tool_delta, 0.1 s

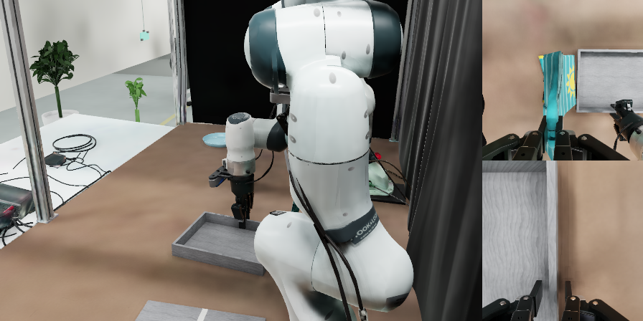R 10 730 1322, 5 100 -2, 36 0 93, 30. L 156 407 1150, 0 100 0, -93 0 36, 12. Camera 758, 0 36 93, 100 0 0

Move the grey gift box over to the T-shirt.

R499501497500500500501 L500502501500500500488
